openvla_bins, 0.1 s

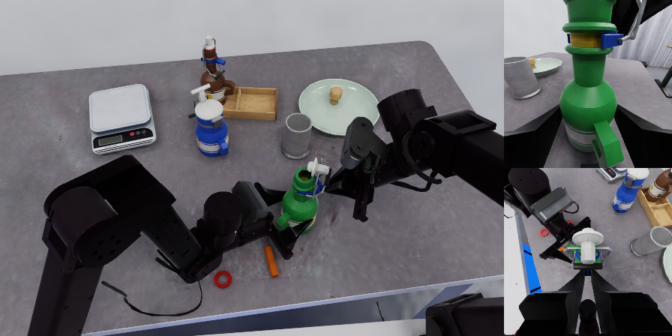R 141 34 689, -59 33 74, 28 -77 57, 10. L 90 81 772, 86 -26 44, 48 69 -54, 70. Camera 717, 0 -60 -80

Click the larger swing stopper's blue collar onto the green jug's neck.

125 127 128 128 128 128 0 128 128 128 128 128 128 83
